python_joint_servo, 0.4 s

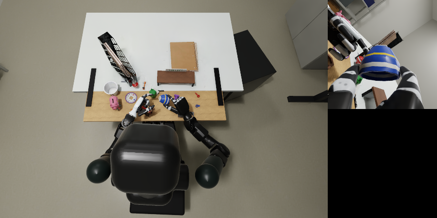R joints -23 -31 46 -9 -31 3 -29, 416 -45 183, 53 85 1, 47 -31 82, 60, tips 11 28 210, 16 102 204, -3 55 138, -25 64 135, -47 75 136. L joints -12 10 -16 -7 -1 6 -5, 421 37 147, 23 -88 42, 97 18 -15, 73, tips 4 29 178, 14 148 185, 25 88 133, 47 96 126, 69 107 120. Camera 31 -35 1120, 32 0 -95, 4 -100 1
right.servo_j([-0.405, -0.545, 0.796, -0.153, -0.546, 0.055, -0.514])
right.gripper.move(0.060)
right.move_thumb(0.011, 0.028, 0.210)
right.move_index(0.016, 0.102, 0.204)
right.move_middle(-0.003, 0.055, 0.138)
right.move_ring(-0.025, 0.064, 0.135)
right.move_little(-0.047, 0.075, 0.136)
left.servo_j([-0.214, 0.172, -0.280, -0.125, -0.015, 0.101, -0.092])
left.gripper.move(0.073)
left.move_thumb(0.004, 0.029, 0.178)
left.move_index(0.014, 0.148, 0.185)
left.move_middle(0.025, 0.088, 0.133)
left.move_ring(0.047, 0.096, 0.126)
left.move_little(0.069, 0.107, 0.120)

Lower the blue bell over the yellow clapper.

right.servo_j([-0.414, -0.359, 0.827, 0.018, -0.879, 0.135, -0.685])
right.gripper.move(0.015)
left.servo_j([-0.216, 0.170, -0.280, -0.125, -0.013, 0.102, -0.090])
left.gripper.move(0.079)
left.move_thumb(0.004, 0.030, 0.178)
